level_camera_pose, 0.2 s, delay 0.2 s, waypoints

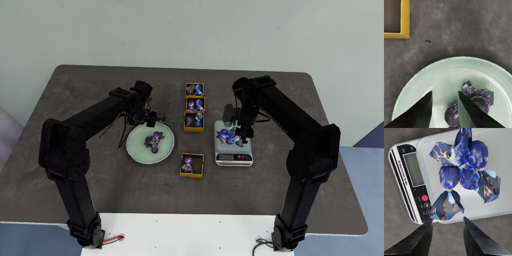R 191 706 446, 0 100 -2, 23 2 97, 31. L -180 742 519, 4 95 32, 98 2 -17, 26. Camera 827, 0 83 55, 100 0 0
R548677361500600498523502597031 L455686380504595532598502483026

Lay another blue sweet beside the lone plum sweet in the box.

R547679362500600499523501597031 L447686388506596529598500481025
